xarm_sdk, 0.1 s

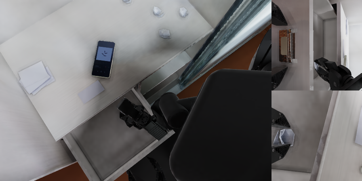R 284 -17 62, 56 -2 -83, -3 -100 0, 37. L 113 142 73, 89 -31 -33, -33 -94 0, 90. Camera 180 57 949, 13 -19 -97, -83 -56 0
right.set_servo_cartesian([283.7, -17.1, 61.9, -180.0, -33.8, -1.8])
right.set_gripper_position(293)
left.set_servo_cartesian([113.2, 142.2, 73.3, -179.4, -70.9, -20.1])
left.set_gripper_position(706)

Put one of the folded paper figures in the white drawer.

right.set_servo_cartesian([282.0, -16.8, 60.7, -180.1, -33.8, -1.5])
right.set_gripper_position(286)
left.set_servo_cartesian([113.2, 142.4, 73.2, -179.4, -70.8, -20.0])
left.set_gripper_position(707)
